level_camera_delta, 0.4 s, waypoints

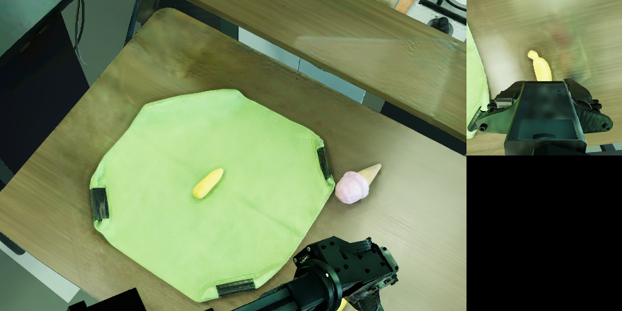R 129 715 146, -1 100 1, 72 1 -69, 45. Camera 756, 0 91 42, 100 0 0

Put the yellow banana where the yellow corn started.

R496525501500500500501
